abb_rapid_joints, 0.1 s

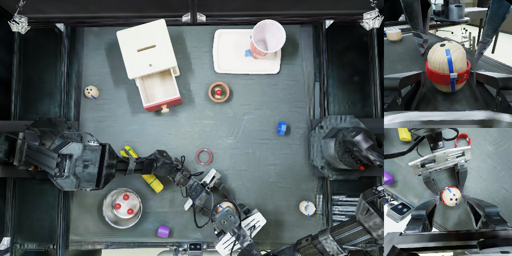R joints 40 20 12 -31 64 109, -193 -100 57, 38 28 -88, 61 -79 1, 62. L joints -7 45 15 37 -58 -17, -188 -97 23, -62 -77 -13, -78 62 1, 57. Camera 3 -6 849, 8 1 -100, 0 -100 -1
T_ROB_R: MoveAbsJ [40.4,19.8,11.6,-31.0,64.1,108.6], vmax, fine, tool0;
T_ROB_R: g_MoveTo 61.5;
T_ROB_L: MoveAbsJ [-7.4,44.6,15.2,36.6,-58.5,-17.3], vmax, fine, tool0;
T_ROB_L: g_MoveTo 56.6;

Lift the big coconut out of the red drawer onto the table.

T_ROB_R: MoveAbsJ [40.4,15.7,12.0,-30.9,64.5,103.1], vmax, fine, tool0;
T_ROB_R: g_MoveTo 62.6;
T_ROB_L: MoveAbsJ [-7.9,44.2,15.5,35.8,-58.1,-17.0], vmax, fine, tool0;
T_ROB_L: g_MoveTo 16.5;
